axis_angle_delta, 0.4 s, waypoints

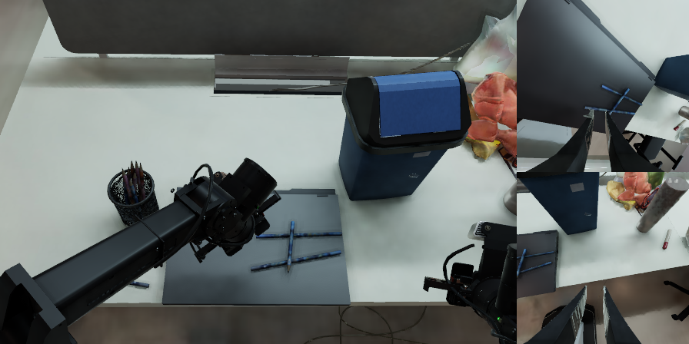R 280 -338 199, 66 -10 -74, -14 -99 1, 24. L 371 15 120, 34 -18 -92, 54 -77 35, 18. Camera -4 -2 856, 57 0 -82, 5 -100 3

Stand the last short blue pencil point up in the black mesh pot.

right position: 0.0 0.0 0.0; rotation: 0.67 -0.68 0.28 0.1; gripper: 2.4
left position: -1.8 -7.7 -3.2; rotation: 0.53 -0.15 -0.83 41.3
